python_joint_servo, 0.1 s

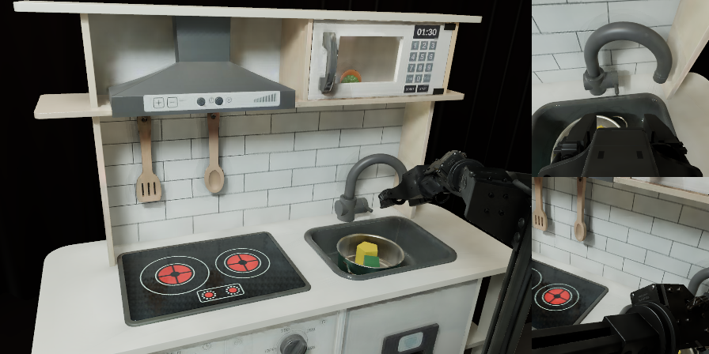R joints -34 -3 20 40 29 -51, 350 -181 84, 78 -14 -61, -18 -98 -1, 49. Camera -210 351 410, 84 -40 -37, -42 -91 4
arm.servo_j([-0.600, -0.045, 0.348, 0.690, 0.507, -0.897])
arm.gripper.move(0.049)

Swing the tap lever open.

arm.servo_j([-0.606, -0.056, 0.357, 0.675, 0.515, -0.879])
arm.gripper.move(0.050)
